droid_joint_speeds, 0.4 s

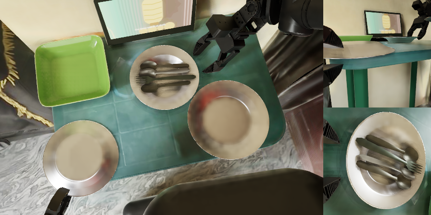R joints 81 -148 -33 -70 -60 -20 45, 471 -149 21, -13 56 -82, 97 22 0, 57. L joints -6 84 -98 -111 -34 27 70, 171 311 6, 84 -50 -19, -16 10 -98, 28. Camera 149 43 783, 26 -5 -96, -20 -98 0

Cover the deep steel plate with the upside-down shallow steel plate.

[0.00, 0.00, 0.00, 0.00, 0.00, 0.00, 0.00, 0.39, 0.00, 0.12, 0.00, -0.15, -0.02, 0.02, 0.14, 0.84]
